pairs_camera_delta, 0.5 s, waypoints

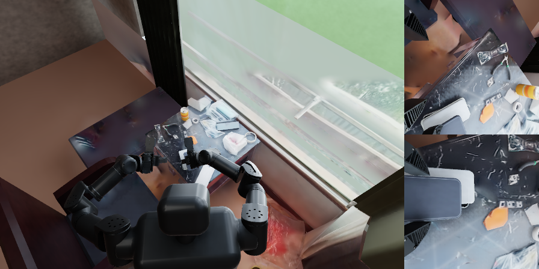R -70 158 1530, -12 13 98, 97 -22 15, 71. L -261 135 1428, 7 -2 100, 99 9 -6, 87. Camera 1420, 0 -55 -83

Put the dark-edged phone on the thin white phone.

R: position x=-6 y=-6 z=+3 rotation rx=+0.1 ry=+0.1 rz=-0.5 grip=-17 | L: position x=+0 y=+0 z=+0 rotation rx=-0.3 ry=+0.1 rz=-0.5 grip=+1
